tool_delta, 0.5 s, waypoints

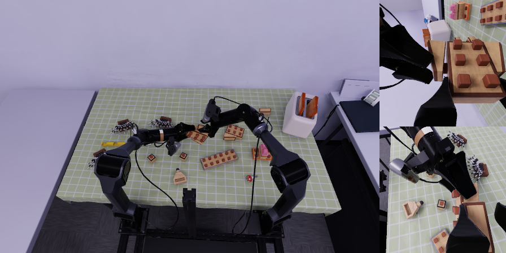R 38 763 536, -71 66 22, 27 -2 96, 43. L -17 818 539, 92 26 29, -30 95 9, 63. Camera 1016, -2 82 57, 100 2 0

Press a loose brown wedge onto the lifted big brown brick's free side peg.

R507496493502499501457 L500502500499500500459
